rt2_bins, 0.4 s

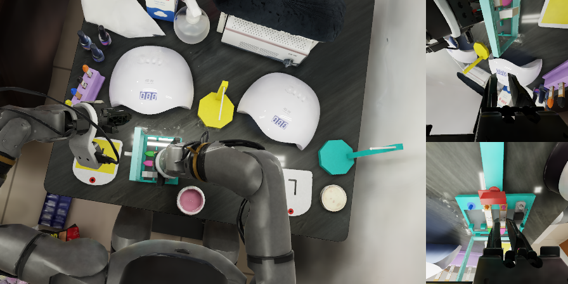R 198 64 23, -1 21 -98, -100 -7 -1, 12. L 273 153 134, 34 -55 -76, 9 83 -55, 18. Camera 146 30 859, 15 -9 -99, 17 -98 11

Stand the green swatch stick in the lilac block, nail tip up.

0 128 128 133 128 128 128 175 128 128 128 128 128 128 196
